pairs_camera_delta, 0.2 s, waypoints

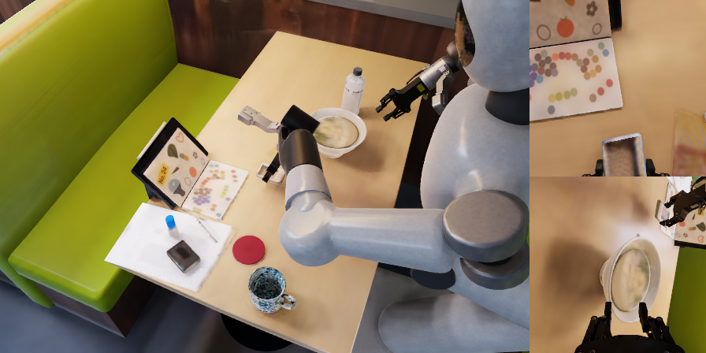R 363 -194 1241, -72 56 41, -69 -54 -48, 35. L 21 -16 1230, -27 44 85, 51 -68 52, 57. Camera 987, 0 -65 -76

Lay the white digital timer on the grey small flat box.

R: position x=+0 y=+0 z=+0 rotation rx=+0.0 ry=+0.0 rz=+0.1 grip=+1 | L: position x=-2 y=+6 z=-6 rotation rx=+0.1 ry=+0.3 rz=+0.3 grip=-40
